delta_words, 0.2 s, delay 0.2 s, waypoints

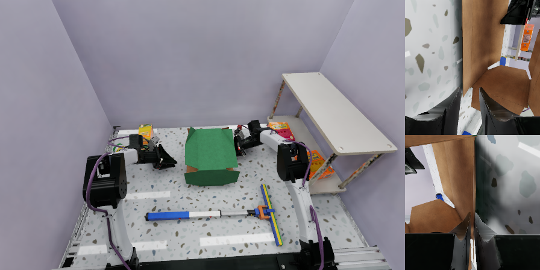R 131 787 593, -88 47 0, 47 88 4, 3. L -144 744 514, 81 46 36, 48 -88 5, 27. Camera 812, 0 73 69, 100 0 0

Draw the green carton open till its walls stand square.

R left 1 up 1 near 13 tipnear 3 ccw 2 tipleft 2 close 3 L right 1 up 1 near 1 tipaway 0 open 1
